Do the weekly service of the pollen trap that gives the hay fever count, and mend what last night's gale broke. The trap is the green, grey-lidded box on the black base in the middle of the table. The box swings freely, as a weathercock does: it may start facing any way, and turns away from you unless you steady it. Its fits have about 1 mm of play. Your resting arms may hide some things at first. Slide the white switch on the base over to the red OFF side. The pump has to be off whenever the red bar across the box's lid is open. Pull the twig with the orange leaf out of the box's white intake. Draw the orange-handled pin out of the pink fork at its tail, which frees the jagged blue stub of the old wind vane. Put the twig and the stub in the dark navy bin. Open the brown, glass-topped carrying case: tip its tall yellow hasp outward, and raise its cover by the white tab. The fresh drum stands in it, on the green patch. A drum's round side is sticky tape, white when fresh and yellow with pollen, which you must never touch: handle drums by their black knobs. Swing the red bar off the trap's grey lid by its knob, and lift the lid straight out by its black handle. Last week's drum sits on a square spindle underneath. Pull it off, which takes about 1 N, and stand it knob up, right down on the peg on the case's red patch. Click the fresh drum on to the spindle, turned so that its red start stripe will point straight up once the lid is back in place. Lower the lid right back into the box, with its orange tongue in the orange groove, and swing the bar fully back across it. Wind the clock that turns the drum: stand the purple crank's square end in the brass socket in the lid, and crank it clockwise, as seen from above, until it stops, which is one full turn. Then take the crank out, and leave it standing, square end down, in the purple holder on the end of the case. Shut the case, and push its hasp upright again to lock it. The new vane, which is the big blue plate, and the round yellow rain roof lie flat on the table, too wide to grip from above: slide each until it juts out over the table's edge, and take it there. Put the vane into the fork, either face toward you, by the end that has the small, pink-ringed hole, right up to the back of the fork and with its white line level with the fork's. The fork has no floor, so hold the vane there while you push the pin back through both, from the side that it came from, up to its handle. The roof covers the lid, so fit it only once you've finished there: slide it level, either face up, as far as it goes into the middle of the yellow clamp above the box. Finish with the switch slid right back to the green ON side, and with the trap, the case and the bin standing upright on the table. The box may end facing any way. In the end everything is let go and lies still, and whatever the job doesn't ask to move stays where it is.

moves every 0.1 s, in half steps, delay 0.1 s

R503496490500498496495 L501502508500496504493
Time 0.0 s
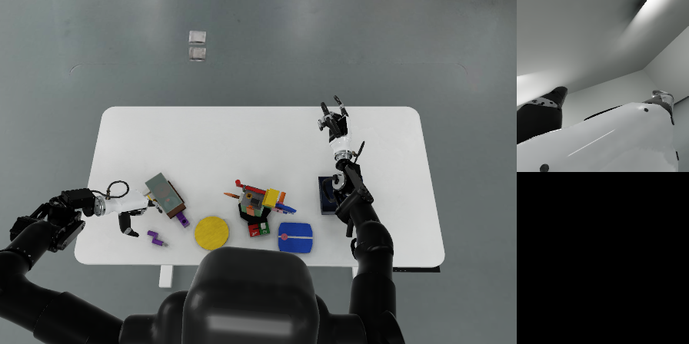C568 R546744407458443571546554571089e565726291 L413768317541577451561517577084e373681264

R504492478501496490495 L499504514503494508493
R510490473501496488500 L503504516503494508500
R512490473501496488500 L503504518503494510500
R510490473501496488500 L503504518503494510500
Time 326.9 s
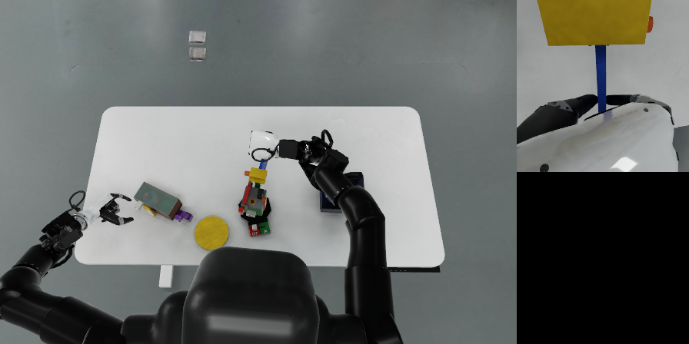C568 R497774377505598520403499525007e552698304 L392786333585551510470533590071e373698260

L504516498500498496500
L504512498
L504512496
L504512498498498498500
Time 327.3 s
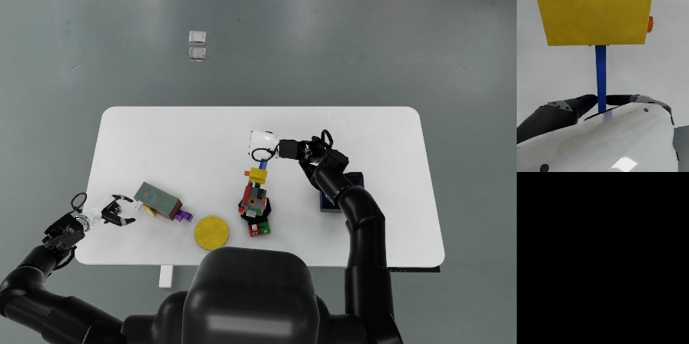C568 R497774377505598520403499525007e552698304 L393788333586549511470534589071e374701261

L504512498
L504512498
L504510498500498498500
L502508498
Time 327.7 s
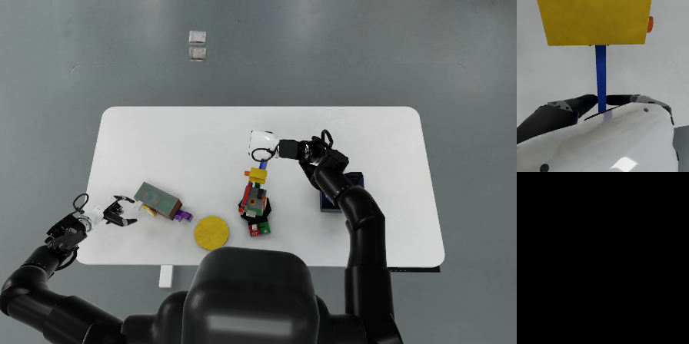C568 R497774377505598520403499525007e552698304 L393790333587549511469534589071e374702262

L502508498
L502508498500498498500
L504508498
L502510498
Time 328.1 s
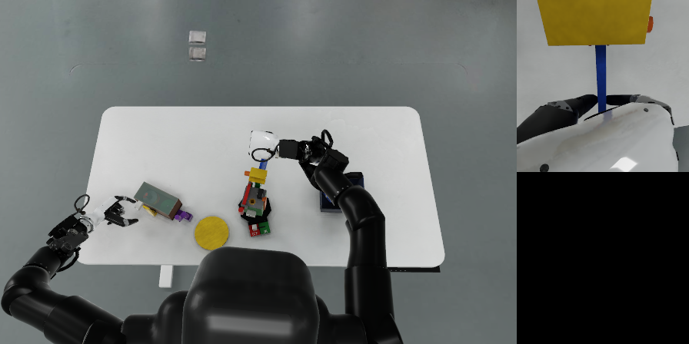C568 R497774377505598520403499525007e552698304 L394791333587548512469534589071e375704262

L502508498
L502508498498500498500
L502508498
L504508498500498498500
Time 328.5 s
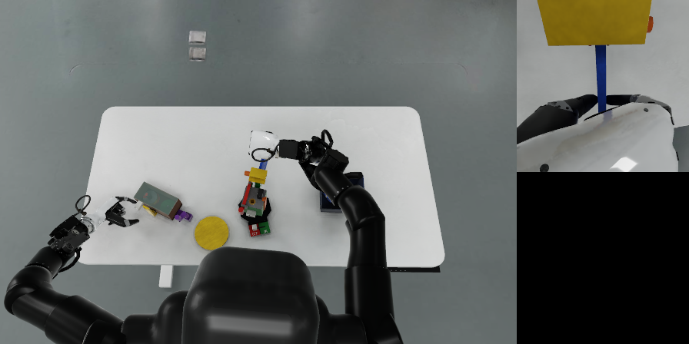C568 R497774377505598520403499525007e552698304 L394793333587547512469535588071e375705262

L504508498
L504508496
L502504498
hold
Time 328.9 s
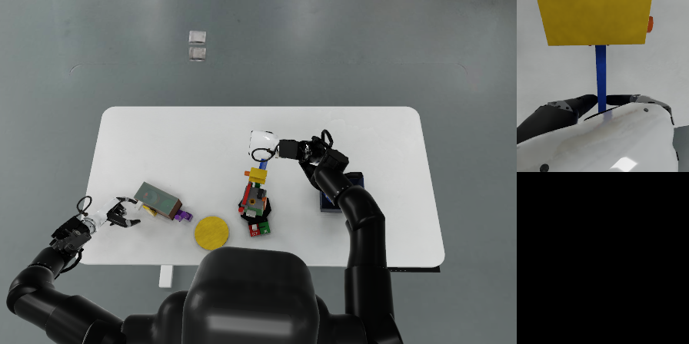C568 R497774377505598520403499525007e552698304 L395794333587547513468535588071e376706262

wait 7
L504502498
L510502497
L510502505500502498500
L505500512
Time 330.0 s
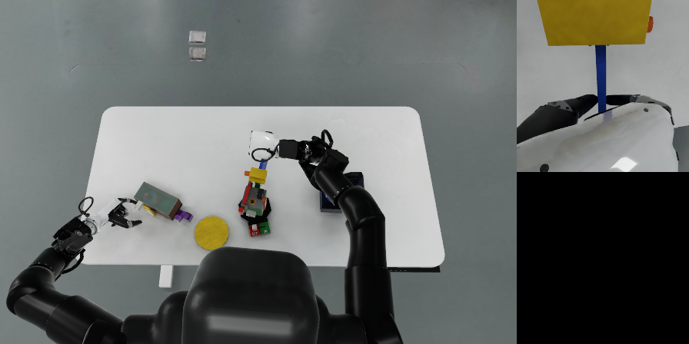C568 R497774377505598520403499525007e552698304 L396794333588546513469535588071e376706262

L505498518500504500500
L507498517
L507498517502504500500
L505498512
